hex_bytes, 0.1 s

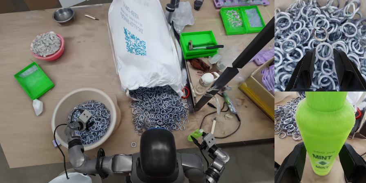R 296 977 158, -56 40 72, 79 0 61, 45. L -285 1010 243, 37 81 45, 78 0 -63, 28. Camera 1084, -2 92 39, 100 2 0

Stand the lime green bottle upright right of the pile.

8008008008038087F6A0F7FC7FE805800800800E3B
